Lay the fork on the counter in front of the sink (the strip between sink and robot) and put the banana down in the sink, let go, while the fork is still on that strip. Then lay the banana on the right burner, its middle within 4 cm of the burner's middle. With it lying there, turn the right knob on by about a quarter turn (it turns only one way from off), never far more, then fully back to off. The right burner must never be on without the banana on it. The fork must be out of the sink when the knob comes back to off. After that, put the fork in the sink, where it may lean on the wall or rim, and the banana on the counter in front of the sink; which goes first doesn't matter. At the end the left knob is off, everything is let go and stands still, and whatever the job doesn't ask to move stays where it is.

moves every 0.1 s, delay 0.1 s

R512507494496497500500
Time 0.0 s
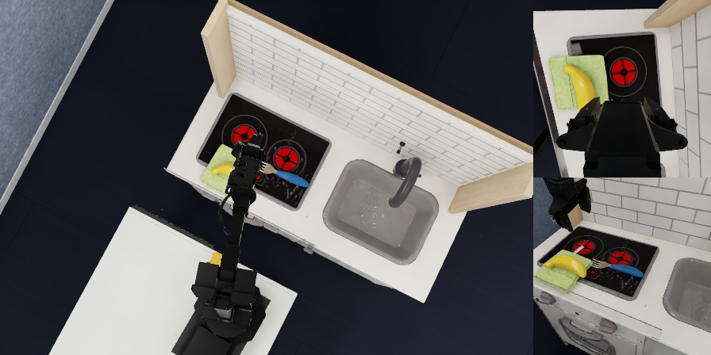C583 R490830310500595531444526421056

R526515487491494498500
R528517486490496499500
R532518485490497499500
R533519484489496499500
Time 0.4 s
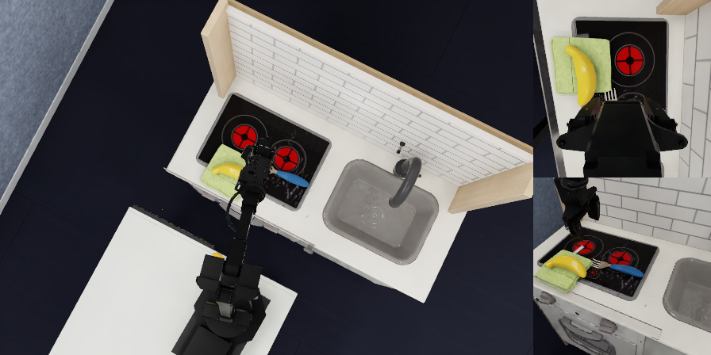C583 R496834307499597523451519415056

R530518485490496499500
R529519485489496499500
R527519486488495498500
R523516488490496499500
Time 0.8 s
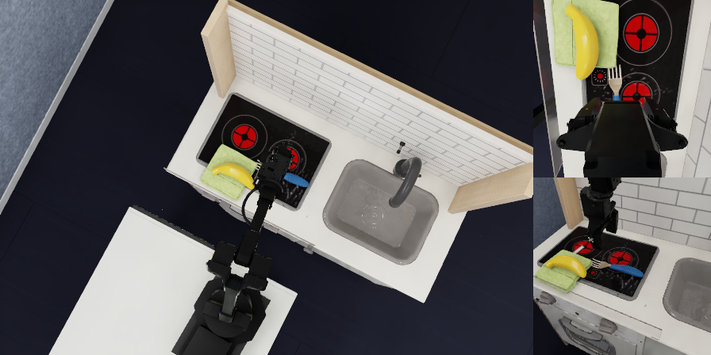C583 R506840302499600509457508410056

R517515490494498500489
R515515492497499499489
R512514493498499499493
R511511494
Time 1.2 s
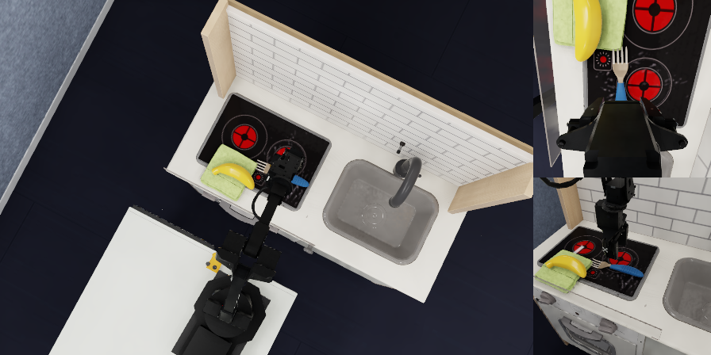C583 R511846300499600501460500408046

R510509495
R508509495
R508509495
R508508496
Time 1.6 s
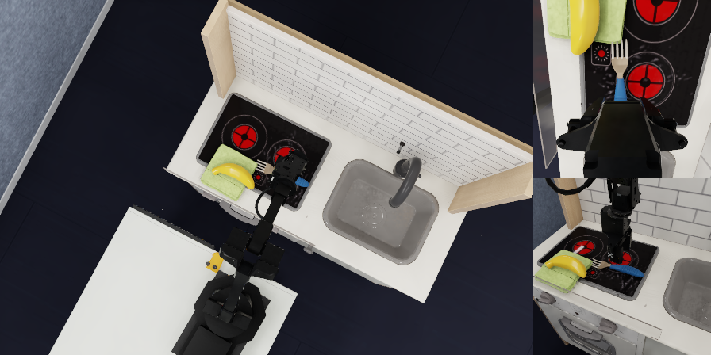C583 R514848299499600501460500408045

R508509495499499499500
R507506496
R505504496
R504502497
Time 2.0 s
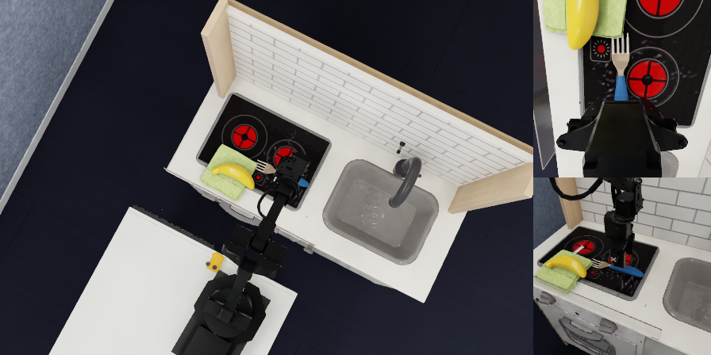C583 R515850298499600500460499408045

R504502498
R505502497
R504502497
R503501499
R502501499
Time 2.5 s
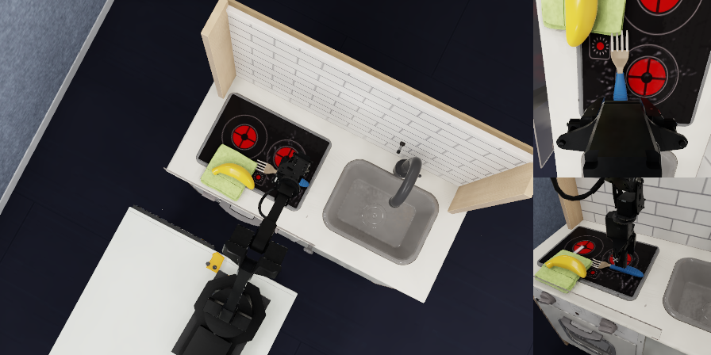C583 R516850298500600500460500408045

hold
hold
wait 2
R498507500
R498512499
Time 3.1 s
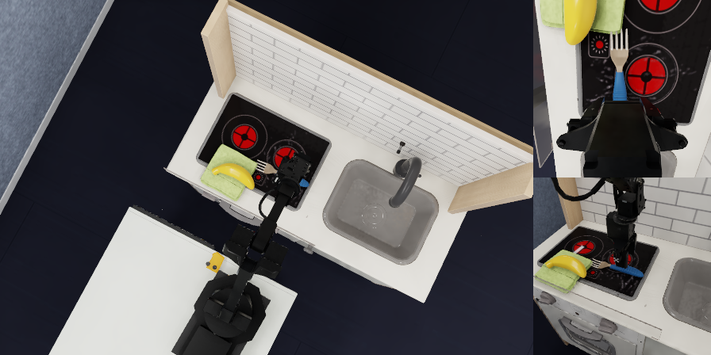C583 R516851298500600501461501408045

R497514498
R497511499
R497508500
R497507501
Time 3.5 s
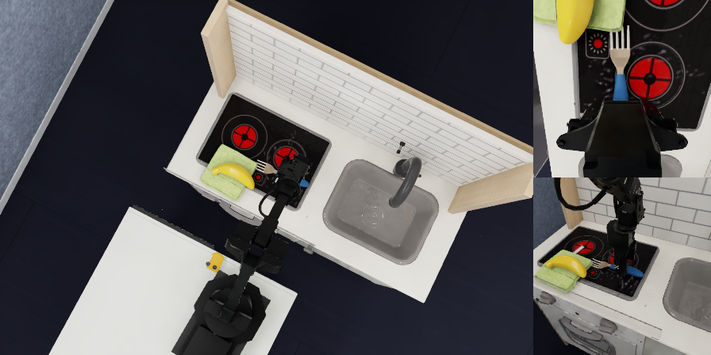C583 R516855298500600500460501408045

R497508501
R496508500
R496506500
R497503500500500501463
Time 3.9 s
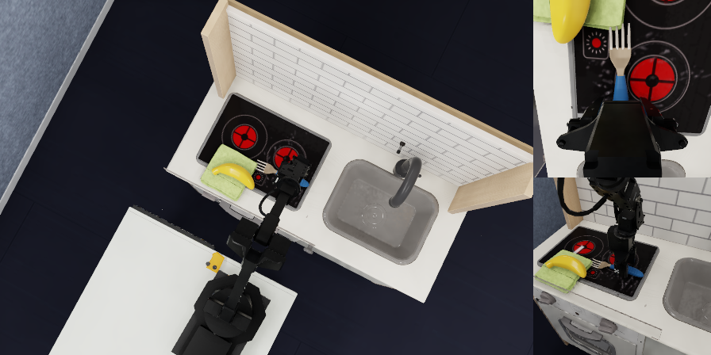C583 R516858297501600500460501408045

R497501501500500501463
R498500501500500500477
R498500501500500500486
R498500501500500500486
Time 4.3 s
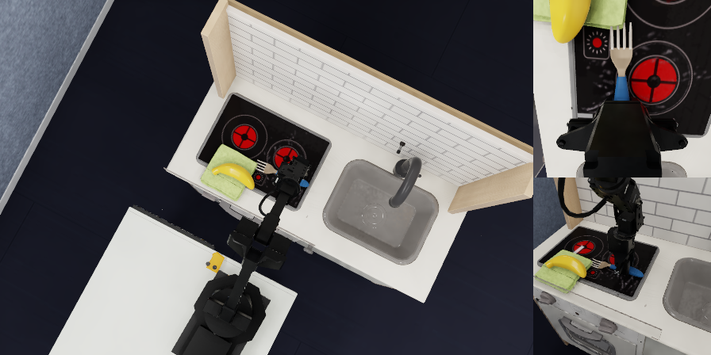C583 R516859297501600500460500408022

R498500501500500501486
R498500501
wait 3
R501496500497500493490
R502492499494500486490
R505490498494498485490
R507491496495498489490
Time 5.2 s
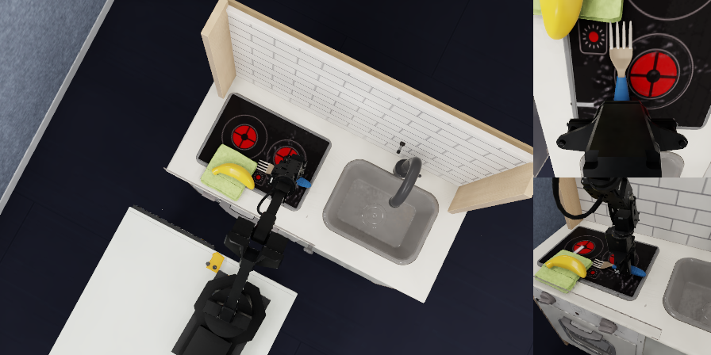C583 R518858297512599496459501409022

R506494496496499493490
R507496496498499496490
R508497495
R508497495
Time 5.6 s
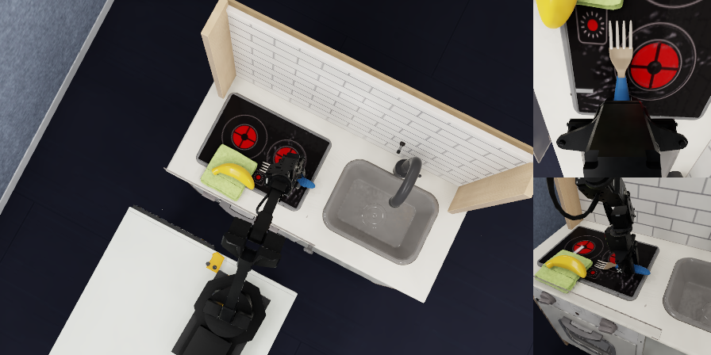C583 R520857296520598492460501408022

R508498495
R509497496499500498490
R511497495
R509497496
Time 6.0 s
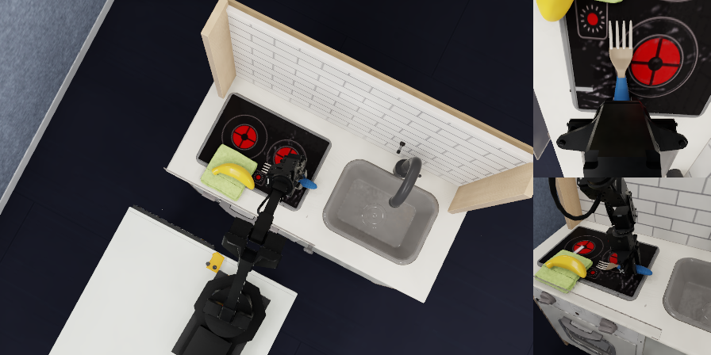C583 R521857295521597492461501408022

R506498497
R504498497
R504498498
R503498499
R503498499
R502498499
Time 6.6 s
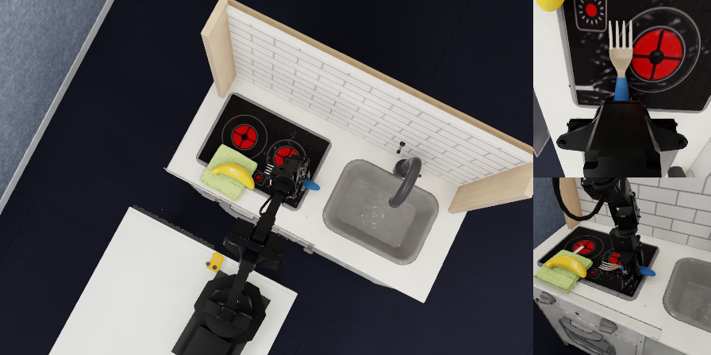C583 R523857295521597491460500408022

R502498499
hold
hold
hold
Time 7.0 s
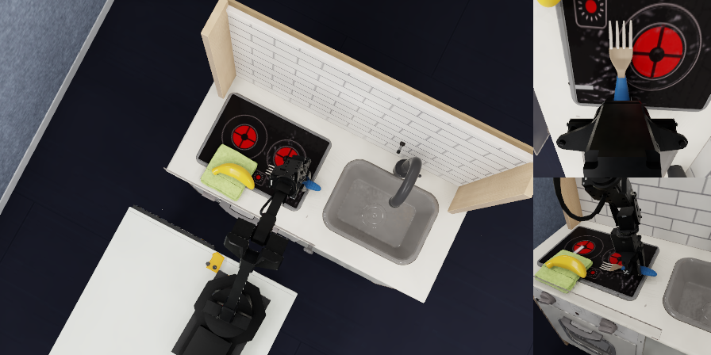C583 R523856294522597491460500408022

hold
R508495489501499502490
R518491478501499504490
R525487473503503505490
R520490481503504503490
R519495479503505502490
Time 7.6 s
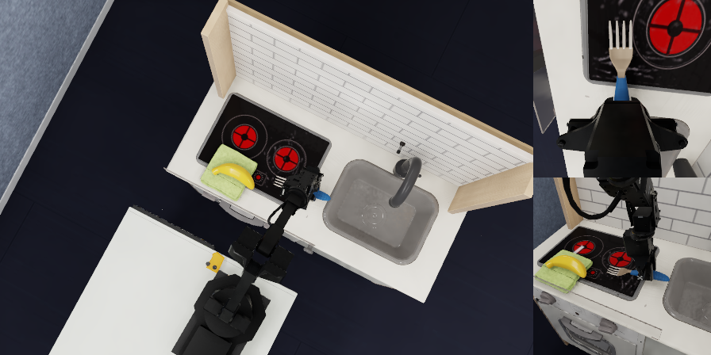C583 R530853287518598492463499407022

R520498475503503502490
R524498470502504502490
R519498479502505501490
R518499479503505500490
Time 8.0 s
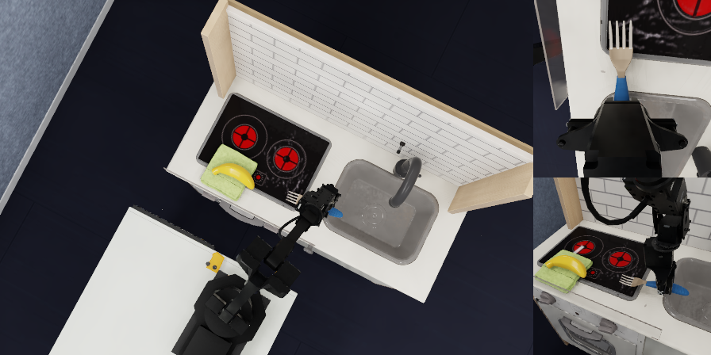C583 R537852276514599491461497408022

R520501475503504501490
R524501470503505501490
R519501477502505500490
R518502477502505500490
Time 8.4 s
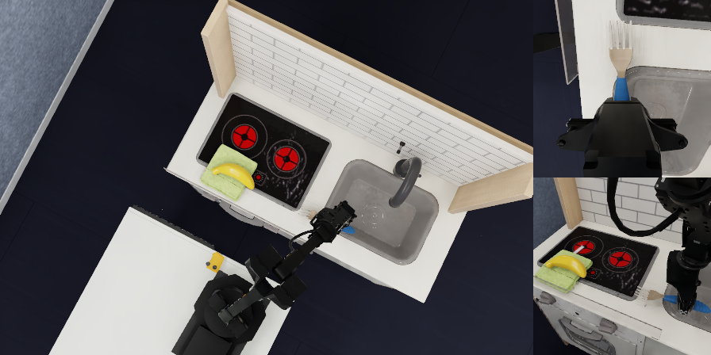C583 R544852267512599492459498409022

R520504475503503501490
R522504473503505501490
R518504477502505501490
R514509484501504500490
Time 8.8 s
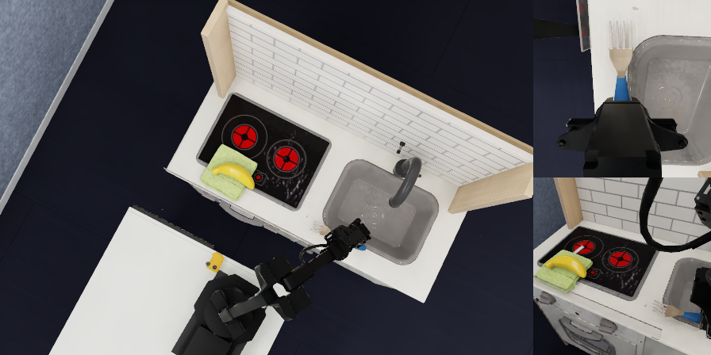C583 R550852257510599494457499410022

R512513489501503500490
R510514492
R509512493
R507510495
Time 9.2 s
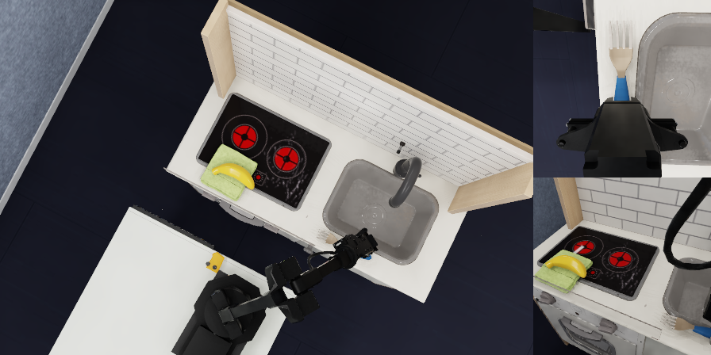C583 R553856253509599494455498411022

R506508496
R506508497
R507508497
R506508497
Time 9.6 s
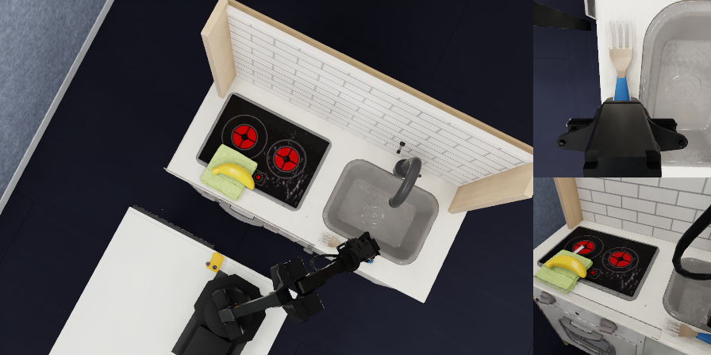C583 R555858251508599494455498411022

R506506498
R504504500
R503503501
R503502501
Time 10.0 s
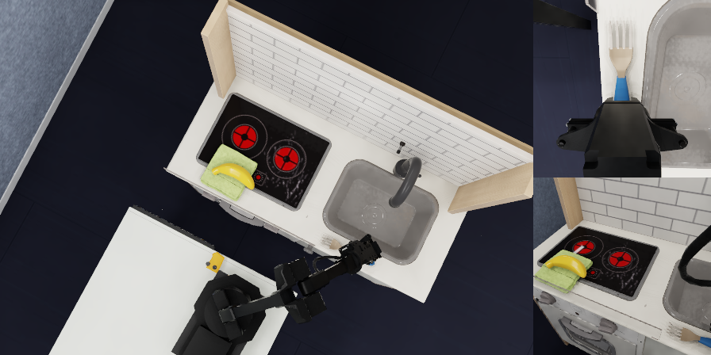C583 R556859249508599494455498411022

R503502502
R502502502
R502501502
hold
hold
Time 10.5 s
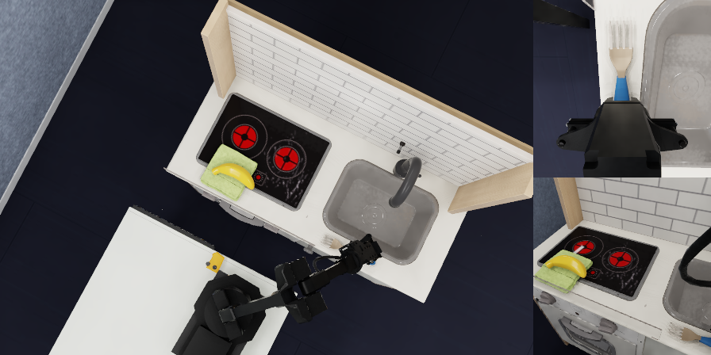C583 R556860250509599494455499411022

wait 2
R500500500500501500518
R501500500501501500518
R500500500500500500513
hold
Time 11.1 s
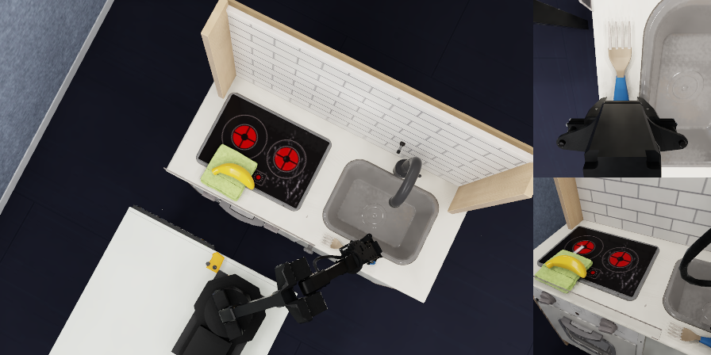C583 R556860250509599495454500411038

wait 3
R496479505
R492457510
R483459516
R476472521501500500500
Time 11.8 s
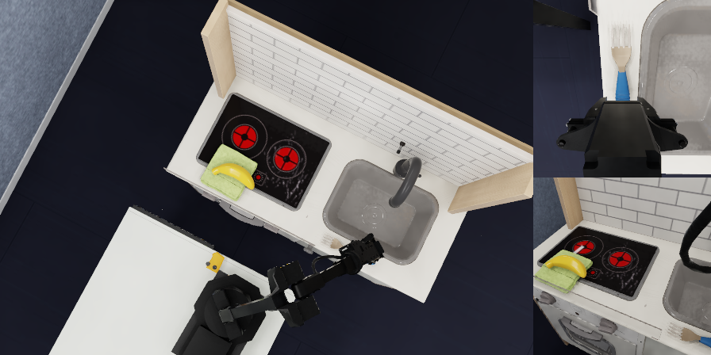C583 R556852251510599495453500412039

R467483523501498503500
R465489524501498502505
R464493524500498502505
R463496524500497502500
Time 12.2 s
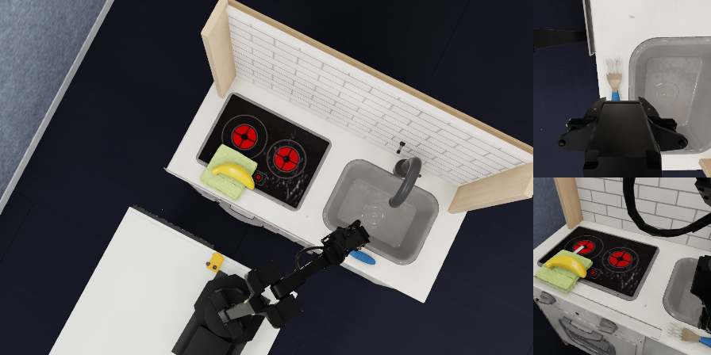C583 R546846259509600496452501412042

R475497516500497502500
R475497516
R470497518
R463496523500498502500
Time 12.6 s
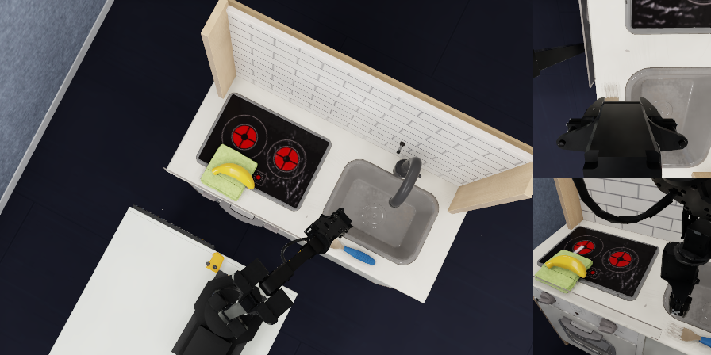C583 R536845265508600496453500412043

R474497516501497502500
R474498515500497502505
R470497517500498502505
R463497521500497502500
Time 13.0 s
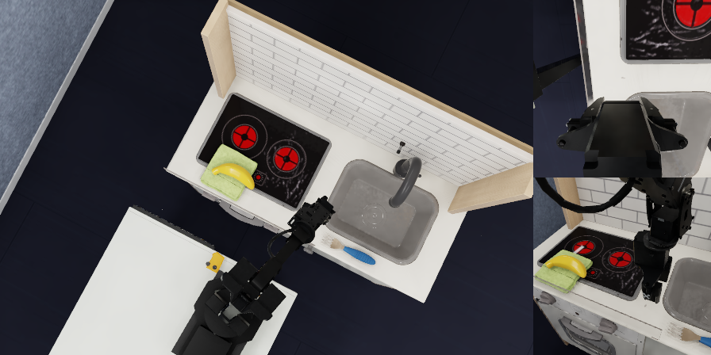C583 R527844272507600498453501412046

R473497513499497502500
R472497514499497502500
R469497517
R463497521500498502500
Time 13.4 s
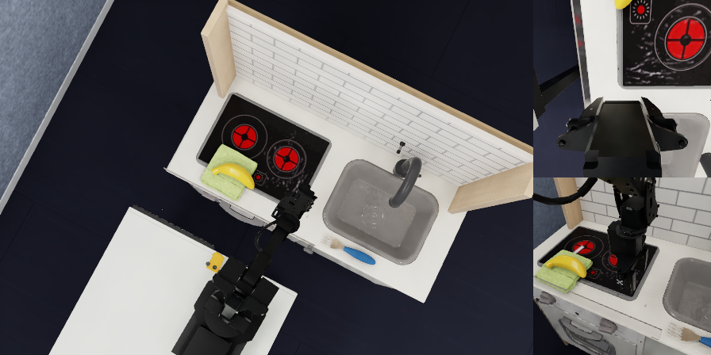C583 R517844279505600498453501412048

R473497513500497502500
R474497514500497502505
R470496517500499502505
R464496522500498502500
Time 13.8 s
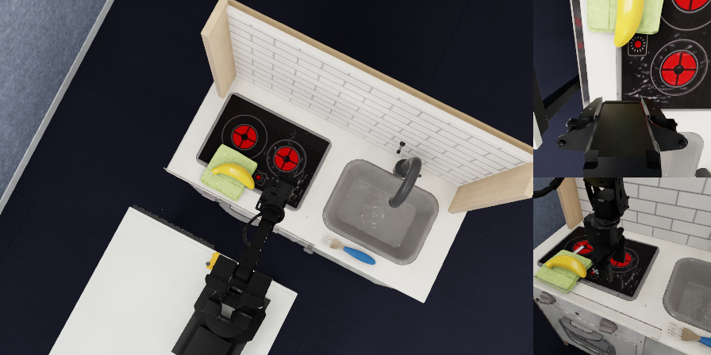C583 R508843285504600499454501411051

R474497513499497501500
R474499513499497501500
R469501515499498502500
R466500518499497502500
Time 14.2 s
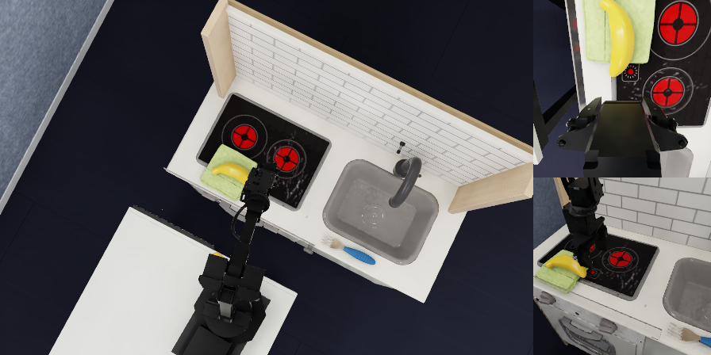C583 R498842292503600501454503411052

R473501511498498502500
R478504507498498502500
R480505508
R481506507
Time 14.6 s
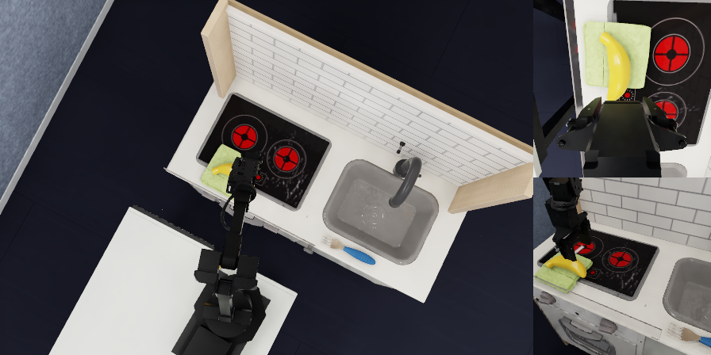C583 R490842298502600502455502411052

R484505505
R486504504
R488503503
R489503502
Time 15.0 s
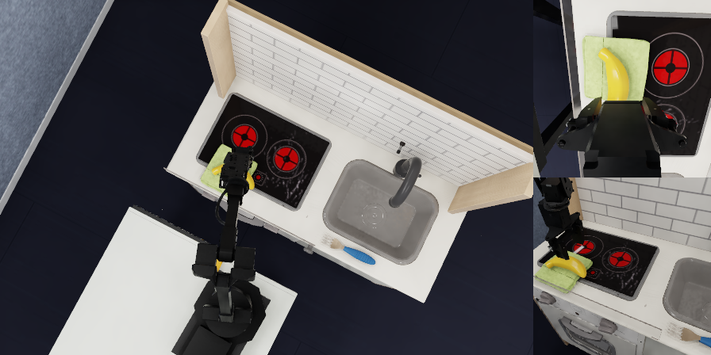C583 R486844301501600501456502410052

R489503502
R489503503
R490502503
R493502501
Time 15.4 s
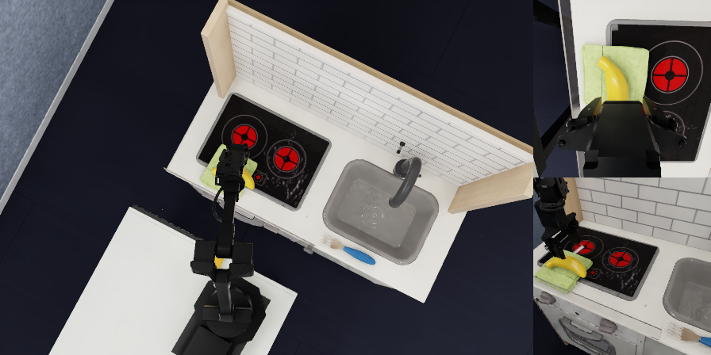C583 R483845302501600501456501410052

R495501499
R496500498
R497500499
R496500499
R496501498
R497501498
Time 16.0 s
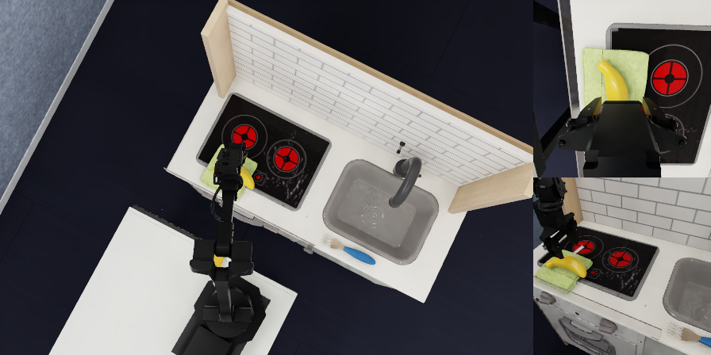C583 R482845303501600501456501410052

R499501498
hold
hold
hold
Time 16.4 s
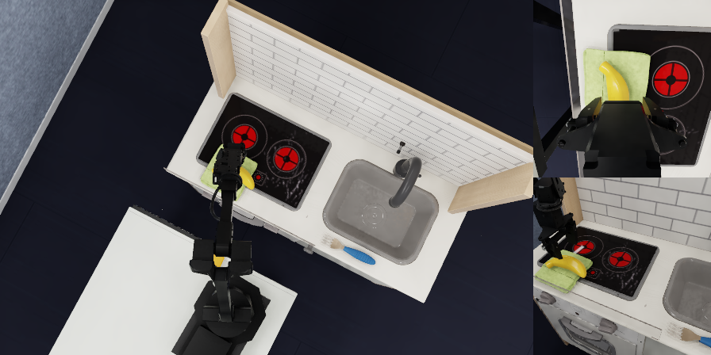C583 R482845302501600500456501410052

hold
R500508499
R501514498
R502516497
R502515498
R502512499
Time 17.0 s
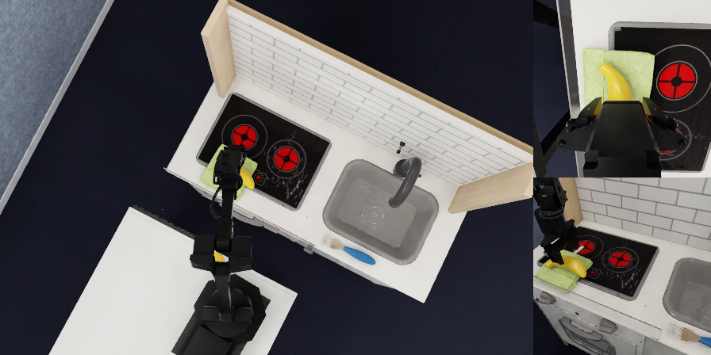C583 R482849302500600499456499410052

R502509499
R502508500
R502508500
R502509499
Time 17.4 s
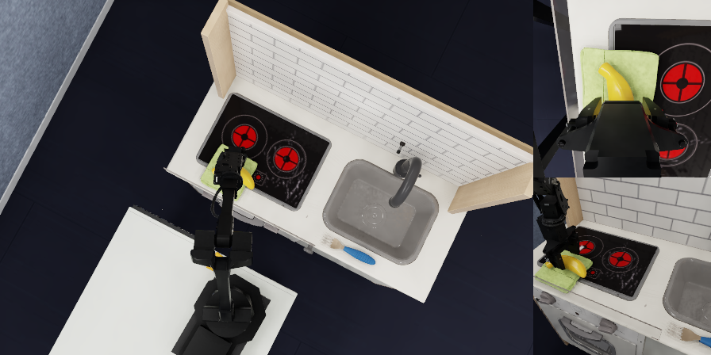C583 R482853301500600499455499410052

R502508499
R502504500501500500460
R502502500501500500460
R503501501502500500469
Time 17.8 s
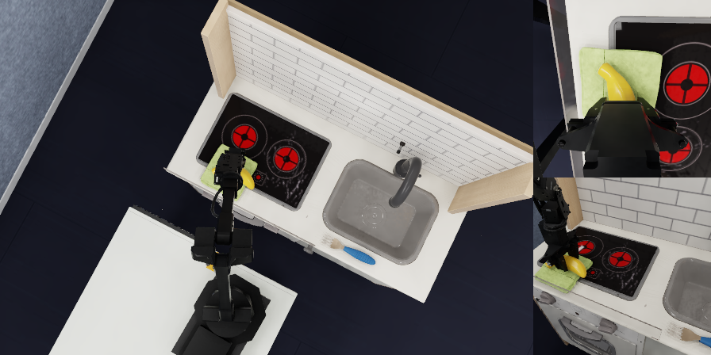C583 R482855301500600499455499411036

R502501501502500500477
R502500501501500500477
R501500501501500500477
hold
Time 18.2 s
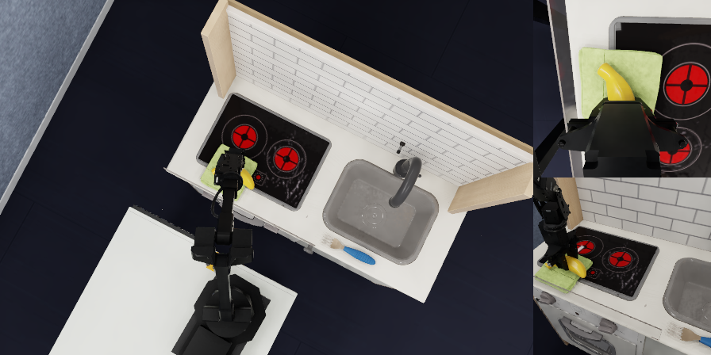C583 R482855301500600499456499410031

hold
hold
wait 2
R515485495
R529471489
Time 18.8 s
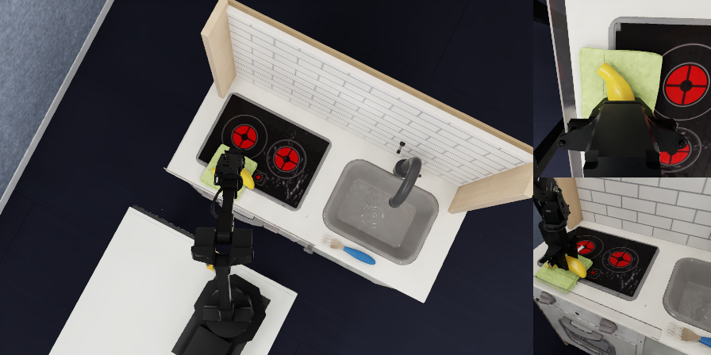C583 R482855301500600500457500410031

R538478487
R542489489501504499490
R541498486499504500490
R528498490499503500490
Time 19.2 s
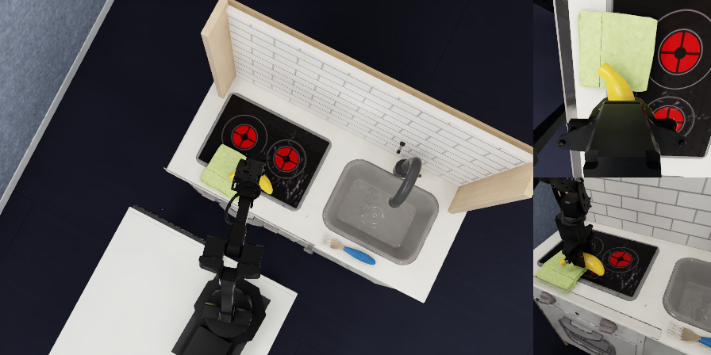C583 R494850297500600500458500409031

R529498491500503500490
R533499489
R540499487499504499490
R528499491499505500490
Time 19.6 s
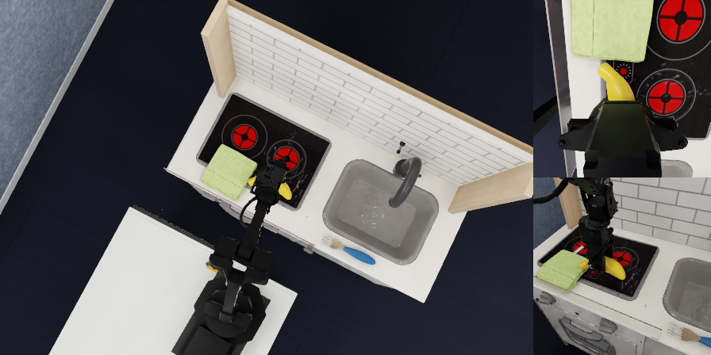C583 R505850293500600501457501410031

R527500490
R533500489
R540500487499503500490
R528501489499504500490
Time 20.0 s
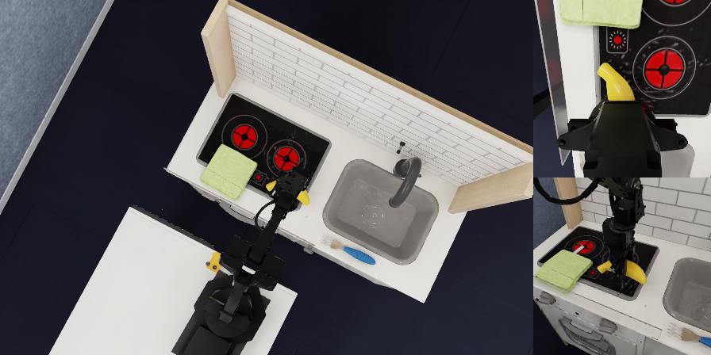C583 R517850290500600501456501410031

R527502488499503500490
R532501487
R539501486
R528501488498503500490
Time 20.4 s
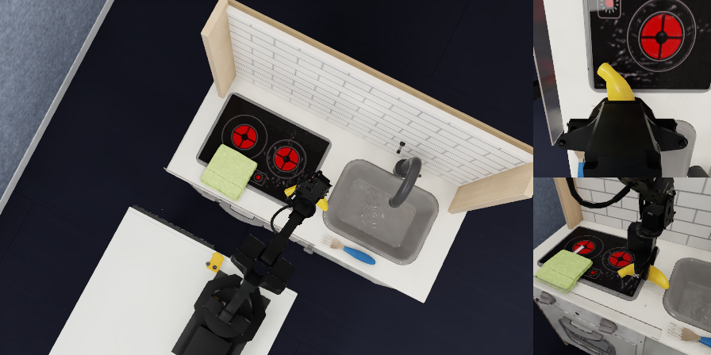C583 R526850287501600502455502411031

R528501489498503500490
R532501487
R538501485
R528501487499503501490
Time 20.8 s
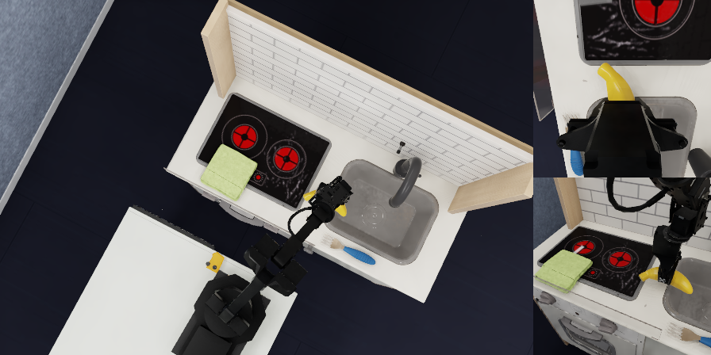C583 R539851283501600502454502411031

R527506487499503501490
R530510487
R535513486498502501490
R523509488498503501490
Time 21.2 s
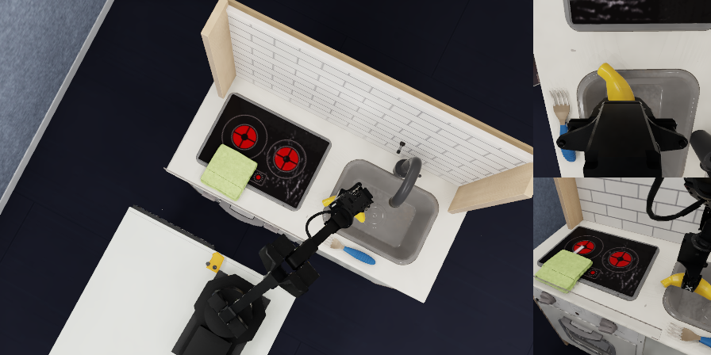C583 R550853280501600502453502412031

R516517491
R514524493
R514527494
R510516495
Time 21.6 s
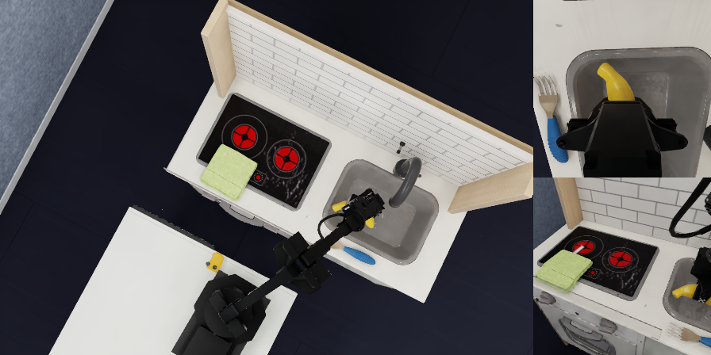C583 R556861278499600501451500413031

R507513496
R506513497
R505514498
R504512497
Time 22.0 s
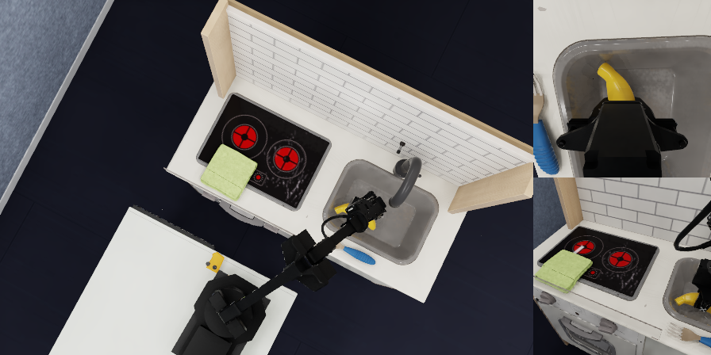C583 R558866277499600500450500413031

R503509498
R502509498
R502509499
R501509500
